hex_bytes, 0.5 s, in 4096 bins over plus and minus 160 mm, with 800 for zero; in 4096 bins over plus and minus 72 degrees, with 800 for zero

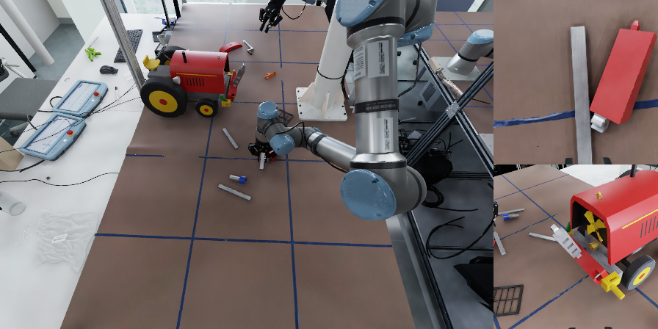R 88 699 1337, -44 70 -56, -77 3 64, 30. L 69 945 673, -2 100 2, 98 2 -19, 30. Camera 1009, 0 83 56, 100 0 0

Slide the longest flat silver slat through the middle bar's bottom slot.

7F68067F78038027F9A9F80C8058288017FE80CA79
